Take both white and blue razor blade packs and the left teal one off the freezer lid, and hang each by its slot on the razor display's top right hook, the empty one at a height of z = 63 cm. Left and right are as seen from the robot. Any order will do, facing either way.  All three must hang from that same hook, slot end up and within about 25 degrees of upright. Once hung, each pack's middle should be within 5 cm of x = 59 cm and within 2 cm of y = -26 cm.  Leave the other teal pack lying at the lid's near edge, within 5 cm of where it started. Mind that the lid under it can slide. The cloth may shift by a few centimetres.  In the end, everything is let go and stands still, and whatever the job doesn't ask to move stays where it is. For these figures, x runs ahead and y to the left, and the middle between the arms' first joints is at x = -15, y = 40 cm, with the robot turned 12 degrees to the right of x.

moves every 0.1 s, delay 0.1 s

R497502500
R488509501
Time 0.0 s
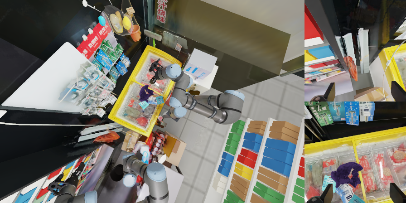C580 R498701338463589527558499581088 L365700162465589531561497579087

R474521501498500499500
R457536501497501499500
R440552499495501498500
R427570495494502498500
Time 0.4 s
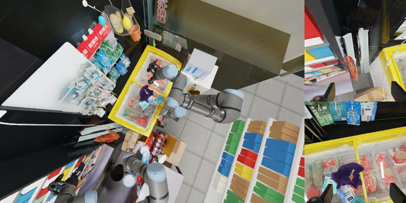C580 R493705338464589527559500581088 L365700162465589531561497579087

R417587490493502498500
R413605484492502497500
R433585485494502498500
R435597479493502497500
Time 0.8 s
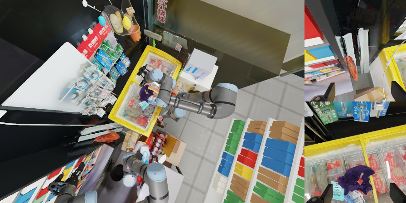C580 R474724336466591522560503580088 L365700162465589531561497579087

R439609472493502496500
R453589476495502497500
R455604468494502496500
R462616462494503496500
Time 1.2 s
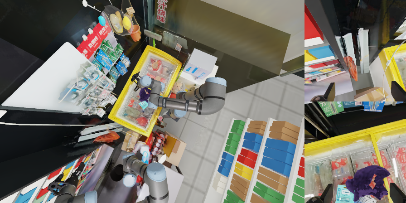C580 R460747331469593518562505579088 L365700162465589531561497579087

R472594468495502496500
R478607461494503496500
R488615456494503495500
R498626450494504494500
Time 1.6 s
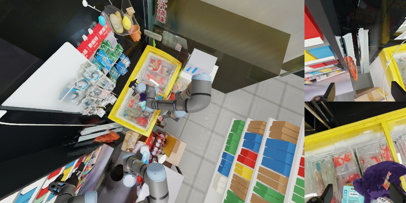C580 R452772322473595514563507577088 L365700162465589531561497579087

R502600459495503495500
R512600458495503495500
R522597458495503495500
R531597457496503494500
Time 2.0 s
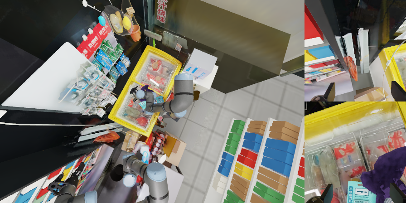C580 R452799312477597511566507575088 L365700162465589531561497579087

R538594458496504494500
R542585461497504494500
R543573467497503494500
R541559473497503495500
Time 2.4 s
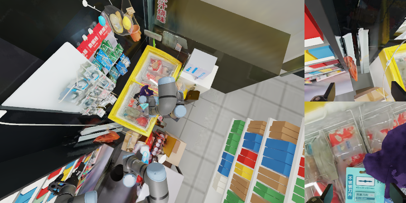C580 R460822302482598508568506573088 L365700162465589531561497579087

R535545479498502496500
R526531485499502497500
R517519490
R510511494
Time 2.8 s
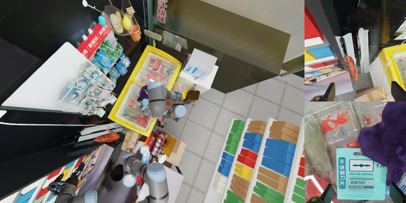C580 R469834297486599507570505571088 L365700162465589531561497579087

R505506497
R502503499
hold
hold
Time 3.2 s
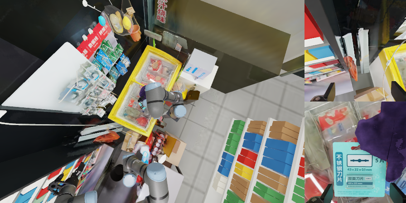C580 R471836296487599507571504571088 L365700162465589531561497579087

hold
hold
R500505499500500500482
R500511497500501500482
R500515497500501500482
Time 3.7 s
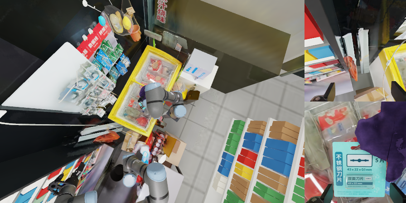C580 R471836295487599507571504571088 L365700162465589531561497579087

R499518498
R499517499500501500495
R498515500
R498512501
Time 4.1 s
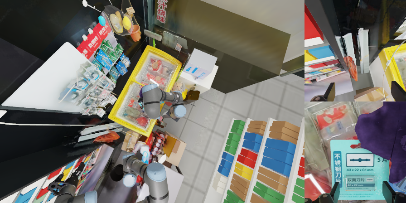C580 R471840295487599507571504570070 L365700162465589531561497579087

R498510501
R499507501
R499505501
R499503500500500501495
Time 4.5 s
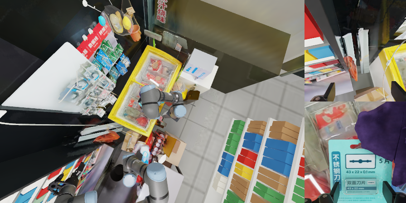C580 R471843295487599507571504570070 L365700162465589531561497579087

R499502500500500501495
R499501500500500500491
R500500500500500500491
R500500500500500500490
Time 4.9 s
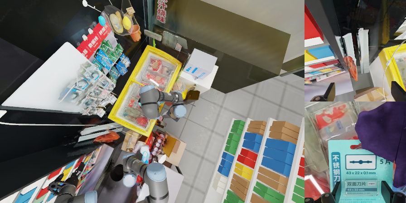C580 R471843295487599507571505570065 L365700162465589531561497579087

R500500500500500500491
R500500500500500500460
R500499500500500500460
R500500500500500500460
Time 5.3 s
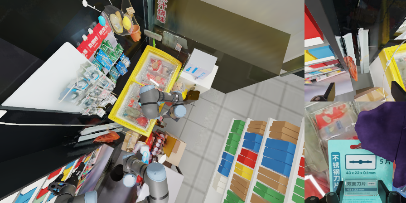C580 R471843295487599507571504570056 L365700162465589531561497579087

R500500500500500500460
R501496498500500500460
R502492496500500500460
R505492491500500500460
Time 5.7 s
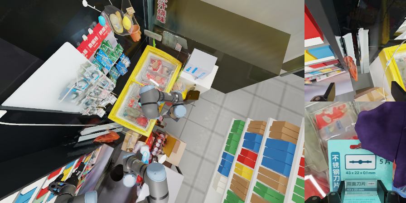C580 R471843295487599507571504570054 L365700162465589531561497579087

R507492487
R508495483
R509497481
R507499484
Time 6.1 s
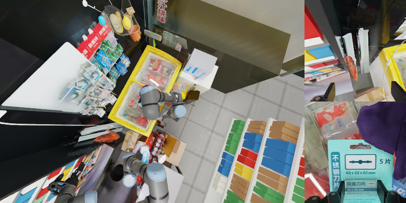C580 R472841292487599507571504570054 L365700162465589531561497579087

R507499483
R507499483
R508500483
R508488484
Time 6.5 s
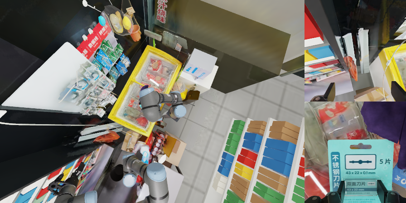C580 R474841288487599507571504570054 L365700162465589531561497579087

R507476485
R505467489
R504463493
R502471496
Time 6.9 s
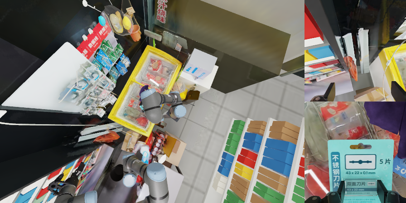C580 R476837285487599507571504570054 L365700162465589531561497579087

R502480498
R501488499
R501494499
R500497500
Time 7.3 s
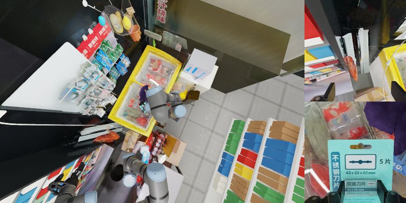C580 R476831284487599507571504570054 L365700162465589531561497579087

hold
hold
hold
hold
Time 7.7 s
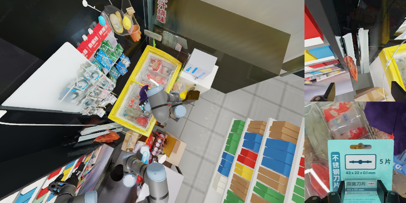C580 R476830284487599507571504570054 L365700162465589531561497579087

hold
R497490507502500502490
R494479514504500504490
R490462527506499507490
R487448538508499510490
R484439549510498511490
R482433556511498513490
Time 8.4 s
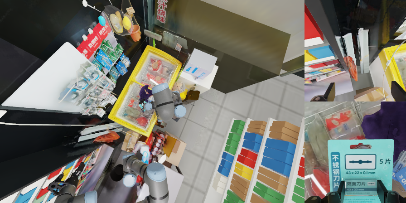C580 R474823289482598511571505570054 L365700162465589531561497579087

R481432562511498513490
R486448549509498510490
R486448551509498510490
R485447553510498511490
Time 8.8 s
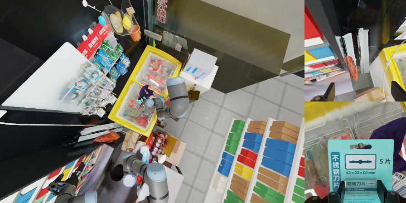C580 R469808302471594519569506572054 L365700162465589531561497579087

R483443559511498512490
R481439565511498513490
R485452552509499510490
R485451554509499510490
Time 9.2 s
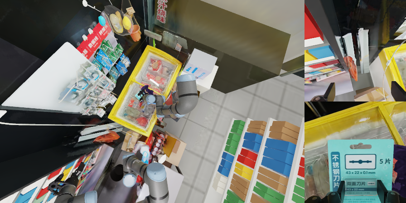C580 R465795316462589526567507574054 L365700162465589531561497579087

R484450557510499510490
R482445563511498512490
R480441568512498513490
R485454554509498510490
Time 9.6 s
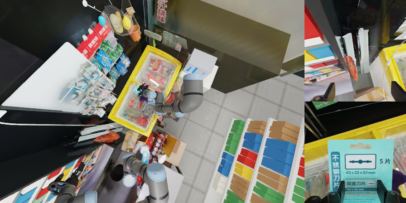C580 R461783329454583532566507575054 L365700162465589531561497579087

R484453555509498510490
R484452557510499510490
R481447563511499511490
R480444568512499512490
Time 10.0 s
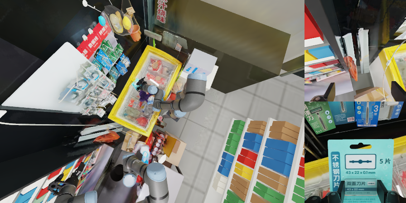C580 R457771343447576538564507577054 L365700162465589531561497579087

R484456554510499510490
R484454555510499510490
R483453557510499510490
R480448563511498511490
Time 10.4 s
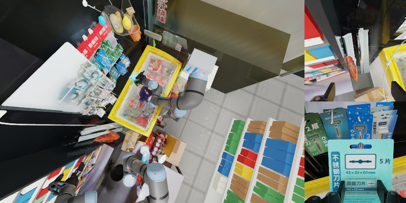C580 R452759358440567544563506578054 L365700162465589531561497579087

R478443568512498512490
R483455553509499510490
R482454554510499510490
R481452555510499510490
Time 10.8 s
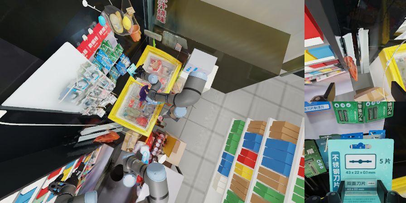C580 R447747372434557548561505579054 L365700162465589531561497579087

R478446560511499511490
R475440564512499512490
R481453550510499509490
R480451551510499510490
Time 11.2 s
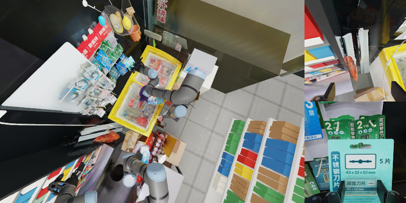C580 R442734386429546552561504580054 L365700162465589531561497579087

R478448550511499510490
R474441553512499511490
R472438551512499511490
R471437547512500511490
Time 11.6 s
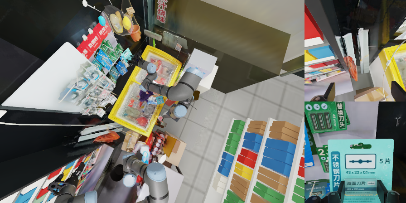C580 R436722398425535555560502580054 L365700162465589531561497579087

R475446537509500509490
R479455528506500506490
R485470518503500504490
R491482510
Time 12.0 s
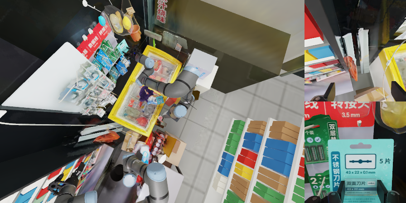C580 R430708407422525558560500580054 L365700162465589531561497579087

R494492505
R497497503
R498500501
hold
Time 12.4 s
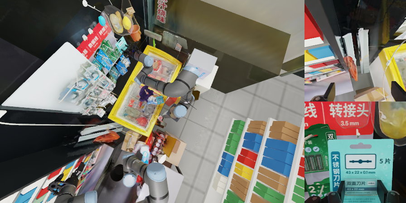C580 R428705409422523558560500580054 L365700162465589531561497579087

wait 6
R500498500
R500497500
R500496500
R500495500
R500494499
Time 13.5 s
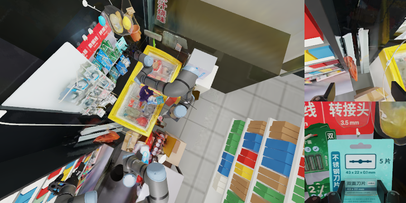C580 R428705410422524558560500580054 L365700162465589531561497579087

R500494499
R500494499
R499494499
R499494500
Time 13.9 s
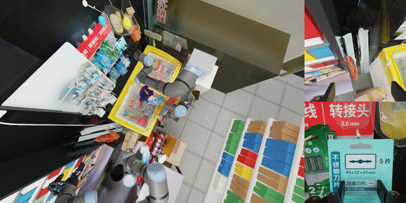C580 R428704409422524558560500580054 L365700162465589531561497579087

R499493500
R499493500
R500493500
R499494500
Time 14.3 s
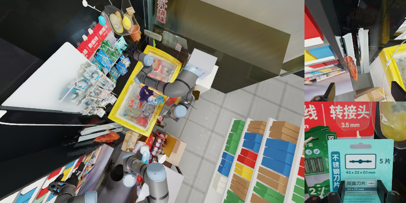C580 R428703409422524558560500580054 L365700162465589531561497579087

R499494500
R499494500
R498494501
R498494501
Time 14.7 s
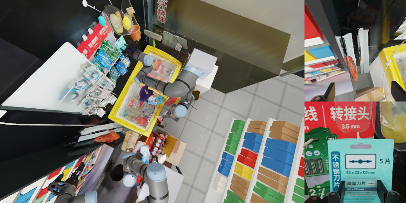C580 R427703409422524558560500580054 L365700162465589531561497579087

R499495501
R498496501
R498497501
R498497502
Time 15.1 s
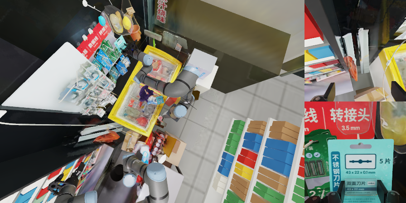C580 R427702410422524558560500580054 L365700162465589531561497579087

R497498502
R497499502
R497500502
R497501502
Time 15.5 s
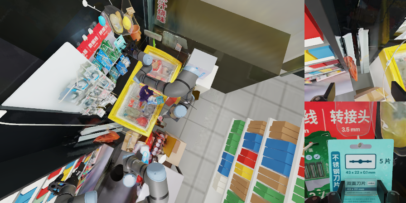C580 R426701410422523558560500580054 L365700162465589531561497579087

R497501502
R497501502
R497501503
R497500503
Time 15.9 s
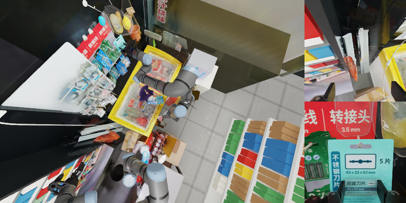C580 R426701411422523558560500580054 L365700162465589531561497579087

R497500503
R497501502
R497501502
R497501502
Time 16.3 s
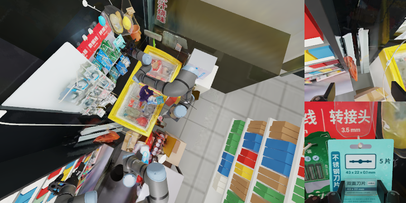C580 R425701411422523558560500580054 L365700162465589531561497579087

R498501502
R497502502
R497502502
R497503503
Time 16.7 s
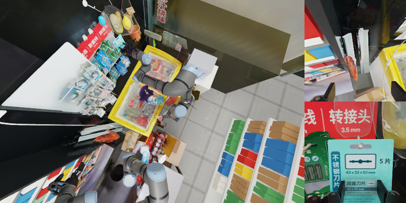C580 R424701412422523558560500580054 L365700162465589531561497579087

R497503503
R497503503
R498502502
R498502502
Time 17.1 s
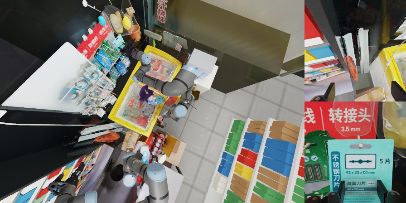C580 R423702412422523558560500580054 L365700162465589531561497579087

R498502502
R498501502
R498501502
R498501502
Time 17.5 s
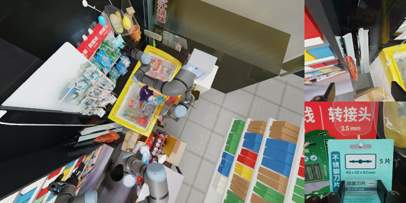C580 R423702412422523558560500580054 L365700162465589531561497579087

R498501503
R497502503
R498502502
R498501502
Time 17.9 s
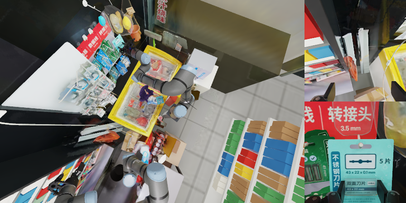C580 R422702413422523558560500580054 L365700162465589531561497579087

R498501502
R497501503
R497501503
R497501503
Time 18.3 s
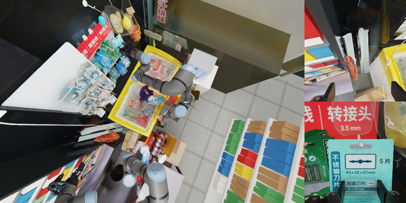C580 R421702413422523558560500580054 L365700162465589531561497579087

R497501503
R497501503
R497501503
R497501503
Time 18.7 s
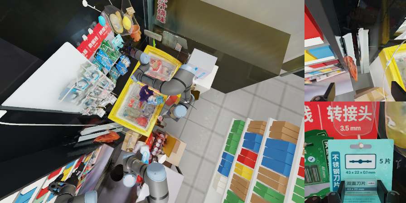C580 R421703414422523558560500580054 L365700162465589531561497579087

R498501503
R498501503
R497501503
R497500503
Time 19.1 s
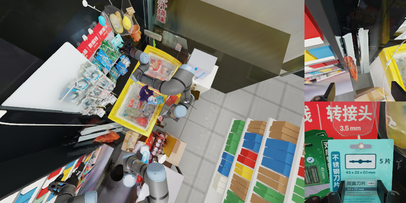C580 R420703415422523558560500580054 L365700162465589531561497579087

R497500503
R497500502
R497501502
R497501502
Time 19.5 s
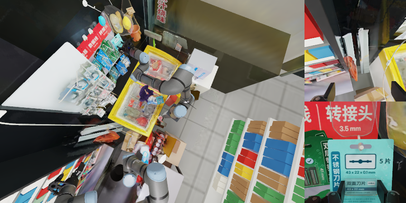C580 R419702415422523558560500580054 L365700162465589531561497579087

R497501503
R497501503
R497501503
R497501503
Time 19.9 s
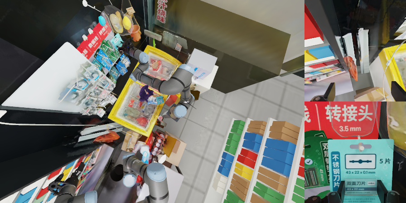C580 R418703416422523558560500580054 L365700162465589531561497579087

R497500503
R497500503
R497500503
R497501503
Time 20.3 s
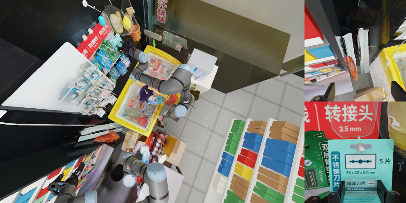C580 R418703416422523558560500580054 L365700162465589531561497579087

R497501503
R497501503
R497501503
R498501503
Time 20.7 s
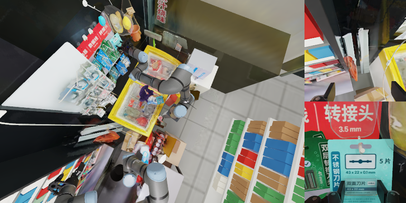C580 R417703417422523558560500580054 L365700162465589531561497579087

R498501503
R498501502
R499500502
R499500501
